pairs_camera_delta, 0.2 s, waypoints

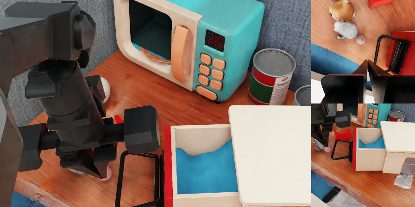R -74 94 634, 20 69 70, 98 -16 -12, 1. Camera 591, 0 -68 -73

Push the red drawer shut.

position x=+5 y=+14 z=+15 rotation rx=+0.1 ry=+0.1 rz=+0.1 grip=-1
